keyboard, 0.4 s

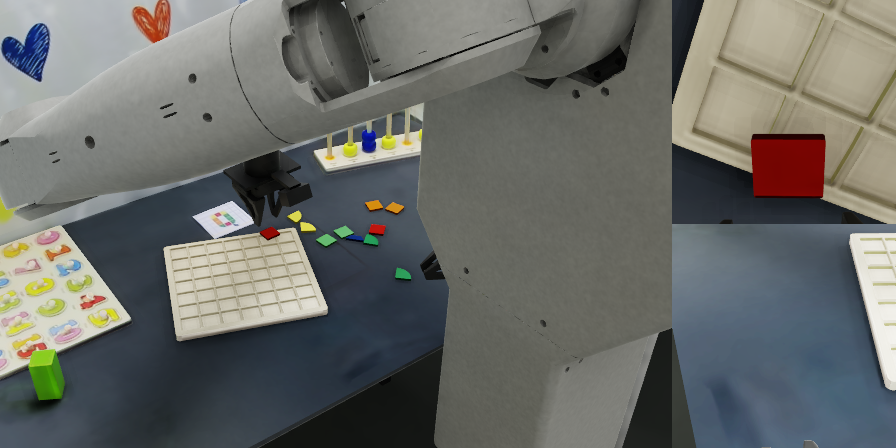R 125 660 823, -91 33 -25, -26 1 97, 10. L -117 733 1056, 0 100 2, -79 1 -62, 33. Camera 779, 0 58 81, 100 0 0

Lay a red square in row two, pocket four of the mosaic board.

L> f7 w3
